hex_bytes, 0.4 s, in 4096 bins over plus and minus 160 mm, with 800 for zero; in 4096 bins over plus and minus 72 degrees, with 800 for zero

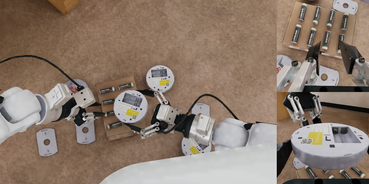R -28 978 263, -92 18 36, 35 -5 93, 97. L -114 1035 269, 54 82 18, 41 -7 -91, 32. Camera 1192, 0 95 30, 100 0 0

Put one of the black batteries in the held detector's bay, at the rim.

8007FB7FF80380E81B6D27947F68EE7CF80F8B7AE7
